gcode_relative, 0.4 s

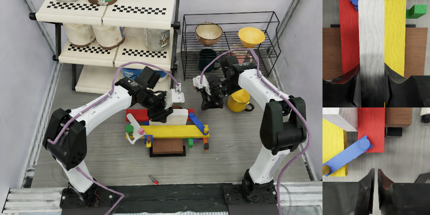R 324 -151 126, -1 71 -71, 100 1 0, 5. L 272 7 141, 1 -66 -75, -100 -1 0, 28. Camera -193 21 953, 53 0 -85, -2 -100 -1

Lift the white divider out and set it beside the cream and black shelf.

T1 G91 G1 X0.0 Y0.0 Z0.0 A0.0 B0.0 C0.0 S5.3
T2 G91 G1 X0.1 Y-0.3 Z4.3 A-0.2 B0.6 C0.1 S0.0
